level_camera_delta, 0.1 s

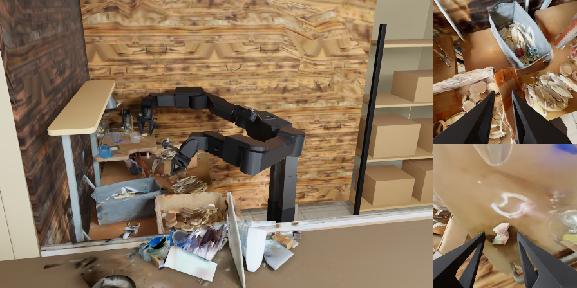R -404 689 2081, -9 97 -23, -94 -1 33, 55. L -182 666 1488, -54 84 7, 11 -2 99, 30. Base. Camera 864, 0 34 94, 100 0 0

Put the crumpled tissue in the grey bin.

R500501500500500500501 L504499496499501501501 B500500500
